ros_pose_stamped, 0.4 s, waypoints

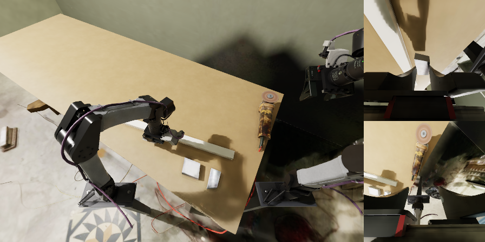R 276 -431 314, 47 -1 -88, 0 -100 1, 87. L 241 215 68, -4 3 -100, -94 34 5, 34. Camera -123 59 738, 57 1 -82, 0 -100 -1
right_pose: {position: {x: 0.2760, y: -0.4307, z: 0.3142}, orientation: {x: 0.970, y: -0.001, z: 0.242, w: 0.007}}
right_gripper: {position: 0.0870}
left_pose: {position: {x: 0.2415, y: 0.2154, z: 0.0676}, orientation: {x: 0.572, y: -0.820, z: -0.025, w: 0.006}}
left_gripper: {position: 0.0343}

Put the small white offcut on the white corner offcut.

right_pose: {position: {x: 0.2761, y: -0.4306, z: 0.3143}, orientation: {x: 0.970, y: -0.001, z: 0.243, w: 0.007}}
left_pose: {position: {x: 0.2451, y: 0.2120, z: 0.0783}, orientation: {x: 0.572, y: -0.820, z: -0.006, w: 0.003}}
left_gripper: {position: 0.0000}
